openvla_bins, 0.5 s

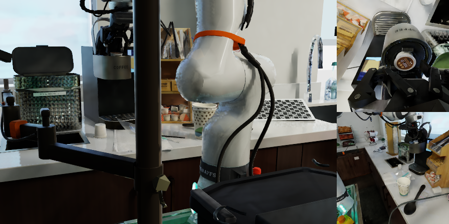R -204 -238 1406, -17 86 47, -87 9 -48, 70. Camera 354, 0 -98 -20

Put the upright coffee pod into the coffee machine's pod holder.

132 105 115 128 128 128 203
